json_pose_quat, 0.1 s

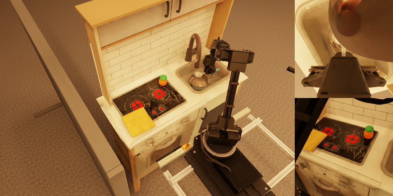R 319 -238 89, 5 7 -100, 95 -30 3, 11. Camera -172 385 853, 52 -31 -79, -52 -86 0
{"arm": {"position": [0.319, -0.238, 0.089], "rotation": [0.014, -0.804, -0.593, -0.043], "gripper": 0.011}}

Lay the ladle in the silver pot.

{"arm": {"position": [0.332, -0.240, 0.066], "rotation": [0.022, -0.786, -0.617, -0.035], "gripper": 0.003}}
